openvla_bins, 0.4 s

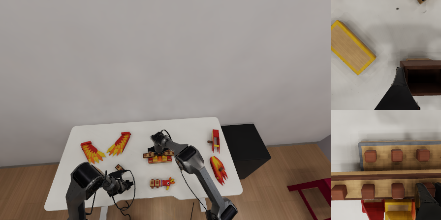R -41 296 1070, 0 62 78, 100 -8 6, 13. L -259 468 957, -7 42 90, 95 -24 18, 51. Camera 1073, -1 -63 -77

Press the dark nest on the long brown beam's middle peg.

128 136 135 128 128 128 0 128 128 128 128 128 128 26
